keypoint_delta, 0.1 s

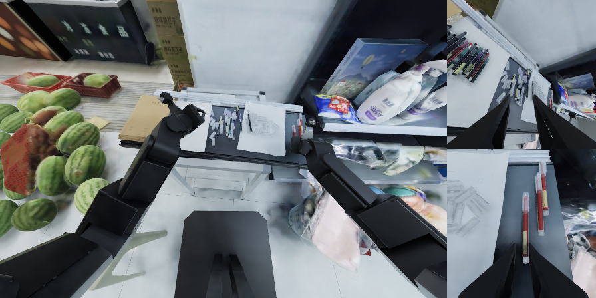R 332 524 321, 8 78 63, 99 1 -14, 22. L -87 377 348, 36 49 79, 72 -69 10, 39. Base. Camera 531, 1 88 48, 100 -1 0

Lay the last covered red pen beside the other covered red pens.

R501496499498503498506503496 L500500500503497500497503500 B500500501
